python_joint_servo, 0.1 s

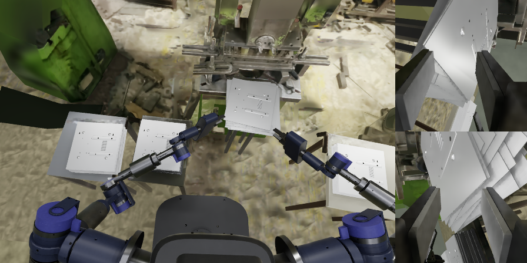R joints 110 -21 -130 -109 28 18 133, 518 -357 223, 74 52 -43, -36 -23 -90, 30. L joints 57 91 -44 -77 -9 36 -108, 585 -75 226, 56 -71 -43, 29 -32 90, 30. Camera 71 50 1347, 36 0 -93, 3 -100 2
right.servo_j([1.927, -0.359, -2.273, -1.911, 0.494, 0.320, 2.328])
right.gripper.move(0.030)
left.servo_j([0.991, 1.582, -0.762, -1.336, -0.153, 0.623, -1.893])
left.gripper.move(0.030)

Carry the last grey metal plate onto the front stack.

right.servo_j([1.906, -0.336, -2.249, -1.940, 0.479, 0.320, 2.340])
left.servo_j([0.993, 1.570, -0.758, -1.365, -0.142, 0.631, -1.884])
